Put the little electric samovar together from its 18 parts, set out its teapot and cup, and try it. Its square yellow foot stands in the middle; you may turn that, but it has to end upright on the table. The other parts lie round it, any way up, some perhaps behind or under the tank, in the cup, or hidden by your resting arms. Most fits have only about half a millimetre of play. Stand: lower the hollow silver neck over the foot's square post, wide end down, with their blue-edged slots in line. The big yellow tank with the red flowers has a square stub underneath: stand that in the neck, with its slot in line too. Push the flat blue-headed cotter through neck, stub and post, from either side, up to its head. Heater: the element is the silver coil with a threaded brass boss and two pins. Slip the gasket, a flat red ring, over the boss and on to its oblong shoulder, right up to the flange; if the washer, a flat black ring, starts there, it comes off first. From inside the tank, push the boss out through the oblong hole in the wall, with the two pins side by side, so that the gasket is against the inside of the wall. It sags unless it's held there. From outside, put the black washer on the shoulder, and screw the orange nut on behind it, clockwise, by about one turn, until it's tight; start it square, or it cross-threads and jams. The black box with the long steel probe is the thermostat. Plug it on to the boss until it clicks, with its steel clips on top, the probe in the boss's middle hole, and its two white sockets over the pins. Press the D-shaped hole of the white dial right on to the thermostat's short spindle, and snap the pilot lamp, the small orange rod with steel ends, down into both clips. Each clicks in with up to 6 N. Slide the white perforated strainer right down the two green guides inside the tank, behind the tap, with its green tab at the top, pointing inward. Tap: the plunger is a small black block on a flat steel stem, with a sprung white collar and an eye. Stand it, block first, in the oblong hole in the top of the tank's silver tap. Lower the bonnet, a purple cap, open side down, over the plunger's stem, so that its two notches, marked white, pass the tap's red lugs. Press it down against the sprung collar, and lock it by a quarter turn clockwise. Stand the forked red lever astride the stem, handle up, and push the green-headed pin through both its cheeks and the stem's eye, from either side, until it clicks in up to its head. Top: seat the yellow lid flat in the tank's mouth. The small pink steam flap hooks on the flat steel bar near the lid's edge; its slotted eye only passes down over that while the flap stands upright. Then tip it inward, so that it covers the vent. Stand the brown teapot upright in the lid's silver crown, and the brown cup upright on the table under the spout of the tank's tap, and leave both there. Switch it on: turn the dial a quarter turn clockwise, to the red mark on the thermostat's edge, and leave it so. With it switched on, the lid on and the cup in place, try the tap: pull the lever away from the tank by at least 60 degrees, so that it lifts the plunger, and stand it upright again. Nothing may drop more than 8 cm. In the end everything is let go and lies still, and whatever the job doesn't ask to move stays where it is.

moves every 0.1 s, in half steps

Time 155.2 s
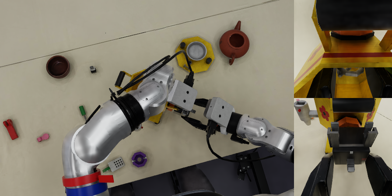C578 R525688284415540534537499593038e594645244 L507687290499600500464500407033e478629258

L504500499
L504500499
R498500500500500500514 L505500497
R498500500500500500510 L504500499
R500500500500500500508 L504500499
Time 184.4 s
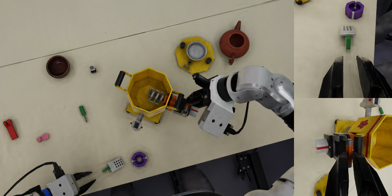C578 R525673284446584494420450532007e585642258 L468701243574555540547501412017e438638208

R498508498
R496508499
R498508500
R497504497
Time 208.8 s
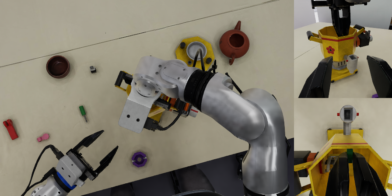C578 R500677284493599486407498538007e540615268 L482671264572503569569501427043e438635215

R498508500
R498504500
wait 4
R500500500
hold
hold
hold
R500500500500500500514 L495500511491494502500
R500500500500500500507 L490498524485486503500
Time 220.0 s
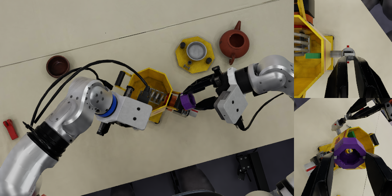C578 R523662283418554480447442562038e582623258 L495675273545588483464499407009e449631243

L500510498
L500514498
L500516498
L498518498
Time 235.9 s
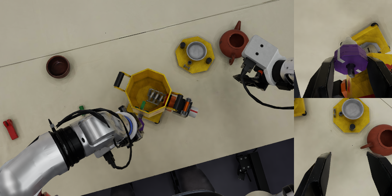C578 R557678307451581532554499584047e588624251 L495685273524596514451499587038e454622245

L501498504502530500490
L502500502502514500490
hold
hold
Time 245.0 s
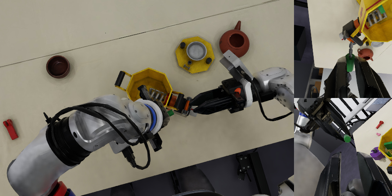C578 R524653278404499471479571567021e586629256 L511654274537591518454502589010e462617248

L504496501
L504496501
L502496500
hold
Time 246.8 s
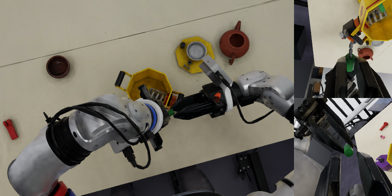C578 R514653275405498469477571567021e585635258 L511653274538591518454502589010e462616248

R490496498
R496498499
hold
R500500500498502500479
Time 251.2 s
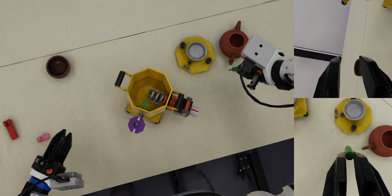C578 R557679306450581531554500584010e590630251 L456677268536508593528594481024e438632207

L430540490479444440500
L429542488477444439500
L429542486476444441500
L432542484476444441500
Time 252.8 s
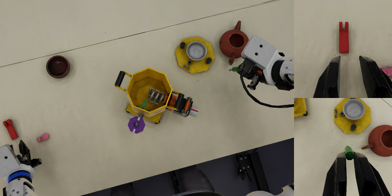C578 R557679306451581531553500584010e590630251 L418701264463558573589499546024e438636208

L494502492
L495502493
L495500493
L495500493
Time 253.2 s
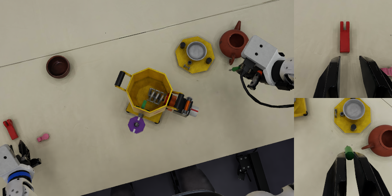C578 R557679306451581531553500584010e590630251 L417701264463558572589499547024e438636208

L495502493
L497502493
L499502496
hold
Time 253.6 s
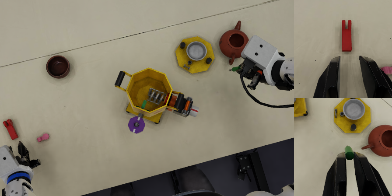C578 R557679306451581531553500584010e590630251 L417702263462559572588499547024e438636208

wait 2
L494506507
L491512514498502500500
L487520522
L486520524
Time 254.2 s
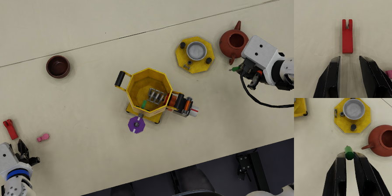C578 R557679306451581531553500584010e590630251 L416704265463559572589500546024e438638210

L484516523
L489506514
L491504514
L494506515
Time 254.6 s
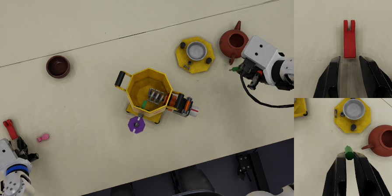C578 R557679306451581531553500584010e590630251 L414707267463560571589500546024e438641211

L492506517e500520498
L493506515e501518496
L493500521
L496500526
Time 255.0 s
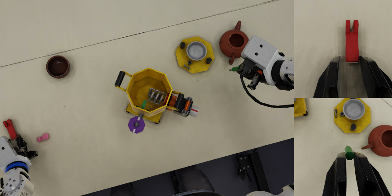C578 R557679306451581531553500584010e590630251 L413708269463560571588500547024e438644211

L496500516
L500500510
L503500507500502500476
L503500505500502500476
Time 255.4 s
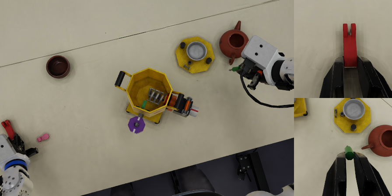C578 R557679306451581531554500584010e590630251 L412708270462559571588500547015e438645212

L505500505500502500486
L505500505500502500486
L503500505500502500486
L503500505
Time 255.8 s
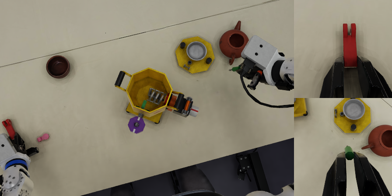C578 R557679306451581531554500584010e590630251 L412708270463559571589500546015e438645212

hold
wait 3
R491484494508494500490 L500490500
R484468488516490502490 L500480500
R463442475534476506490 L502460498501504506490
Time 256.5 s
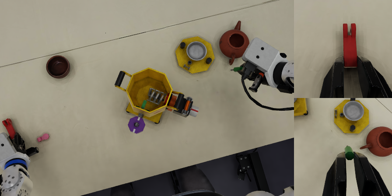C578 R557676305451579535551493586010e591628247 L413706270463560572589500545015e438643211

R443426464545466508490 L502444500501508513490
R426426454557458511490 L509440498500522529490
R417436450561454512490 L517442498498534543490
R416452446563452512490 L527446498500546555490
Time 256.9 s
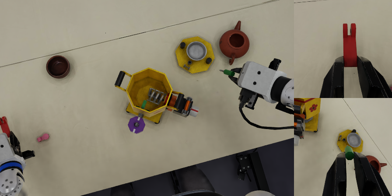C578 R546663298438562547532465588010e593623237 L414696270463553576593519532015e438636208

R420466445563452510490 L535450498498550561490
R423478443561454510490 L543454500498552563490
R425486442561454510490 L548454499497552565490
R427500440561454510490 L552458497497552565490
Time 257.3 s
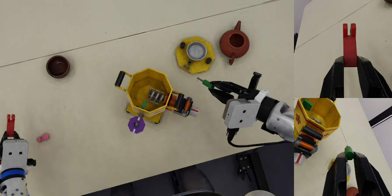C578 R534659290422539549513433573010e593622235 L420688270470541586584555504015e439632206

R430510439561454510490 L554462498497552565490
R430522437562454508490 L556466496495550565490
R434528438562456508490 L558468497495550565490
R436544438564456506490 L562466500497552565490
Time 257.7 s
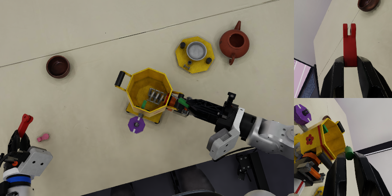C578 R521662280409517537502411545010e593629243 L429682269483534593553582480015e440627204

R440554441564458506490 L565466503498552563490
R444568448564462506490 L567468503497552565490
R447578453562464506490 L569470503497552565490
R461570464549474503490 L571472502499552566490
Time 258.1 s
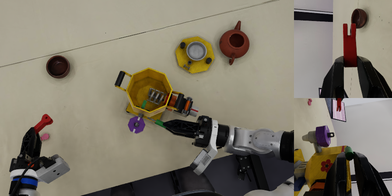C578 R511672272402502519500401514010e589643253 L438677270497532595514594469015e442624202

R475558474535482500490 L573474502498552563490
R491534486518490500490 L577474503498552563490e514470501
R496516489508494500490e499520496 L578476501497552565490e516468504
R500506492e504510493 L583474507499554566490
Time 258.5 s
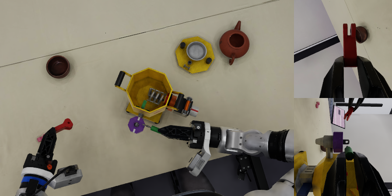C578 R508679269401500512500400499010e587650255 L449674269512538592467589467015e444619202

R495498493 L586468511502554564490
R495496495 L585478503498552563490
R495498493 L586484501497552565490
R497500493 L590486502497552565490
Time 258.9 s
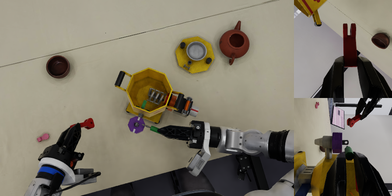C578 R508679269401500512500400498010e587651254 L465668271525547585424563487015e446616202

R497500493 L590488502497552565490
R499500494 L594492501495552565490
L594492501495554565490e449586534
L596494503497552567490e440658591
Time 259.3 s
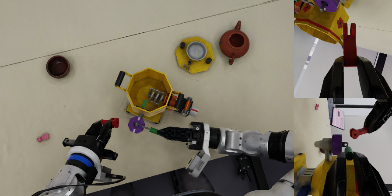C578 R508679268401500511500400499010e587651254 L483665274532557576406532515015e442623207

L588504500494548570490
L559518495491534559490
L532522495492522552490
L510530492487508528490
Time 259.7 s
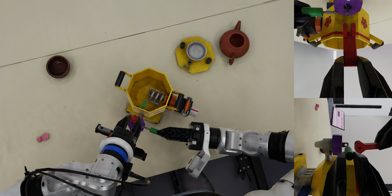C578 R508679268401500511500400499010e587651254 L495664275528566570406503535015e441640229

L504520493491504512490
L495512495495500505490
L501504496
L501504496
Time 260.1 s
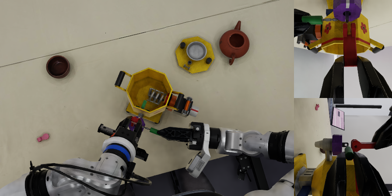C578 R508679268401500511500400499010e587651254 L495666274526569568407499536015e442640232

L501502496
L503502497
hold
hold
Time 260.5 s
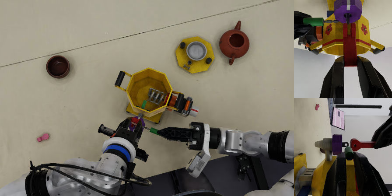C578 R508679268401500511500400499010e587651254 L496666274526570567407499537015e442640232

hold
hold
hold
L502502498501502504490
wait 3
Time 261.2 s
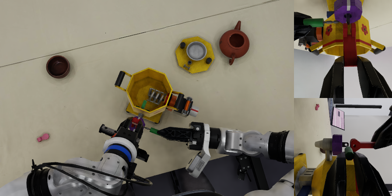C578 R508679268401500511500400499010e587651254 L496666274525570567407498537015e442641232

hold
L500502500
L500506500
L500508500
L500510502
L502510502
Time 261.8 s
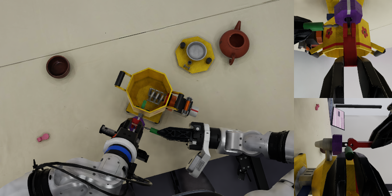C578 R508679268401500511500400499010e587651254 L496668274525570566407498537015e442642232

L500512502
L500510500
L500510500
L502506502
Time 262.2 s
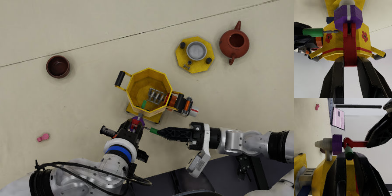C578 R508679268401500511500400499010e587651254 L496670273525571566407497537015e442643232

hold
hold
hold
hold
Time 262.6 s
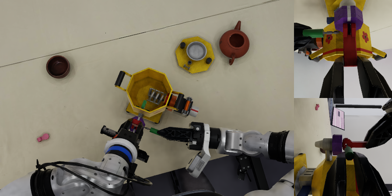C578 R508679268401500511500400499010e587651254 L496670274525570567407497537015e442643232

hold
hold
L500498500
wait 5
R498502502499500504490
R495504503498498508490
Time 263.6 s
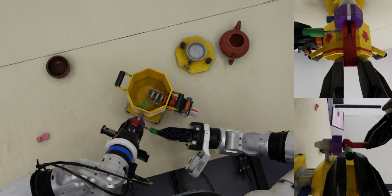C578 R508679268401498511502400499010e587651254 L496670274525570567407497537015e442643232

R497504503
R500504502
hold
hold
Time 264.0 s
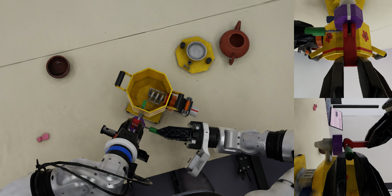C578 R507679269401497510503400499010e586652255 L496670274525570567407497537015e442643232

hold
R496500501
R494500501
R493498503
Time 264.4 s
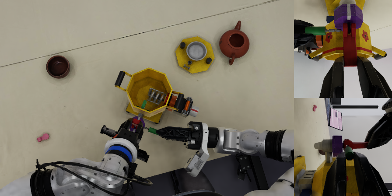C578 R507679268401496510504400500010e586652255 L496670274525570567407497537015e442643232

R493498505
R490498506
R488498508
R486498507
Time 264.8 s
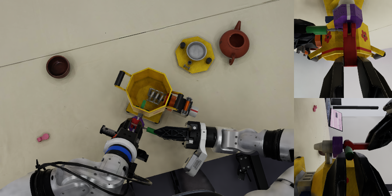C578 R506679269401497509503400499010e585653255 L495670274524570567407497537015e442643232

R486498509
R486498509 L504500499
R486498507 L504500499
R487498505
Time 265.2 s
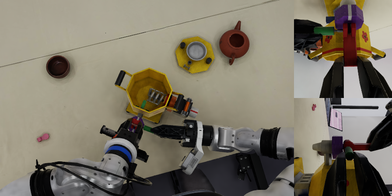C578 R504679270401496510503400498010e584654256 L496670274524570567407497537015e442643232

R486498507
R486496507
R486498507
R486498507
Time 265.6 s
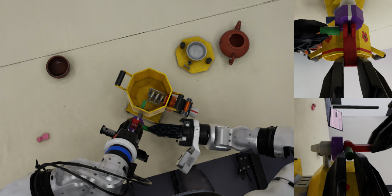C578 R502679270401496510503400499010e583655257 L496670274524570567407497537015e442643232

R486498507
R486496507
R486498507
R488498506
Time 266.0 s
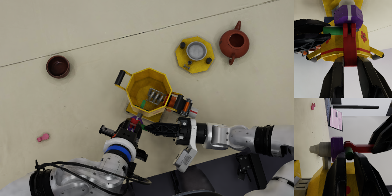C578 R500679271401496510503400499010e582655258 L495670274523570567407496536015e442643232

R491496504 L504498499
R493496503 L507498497
R493496503 L507498497
R493496503 L506498499
R493496503 L504498499
R493496503 L504498499
R493496503
R493496503500500500514 L504498499498502498514
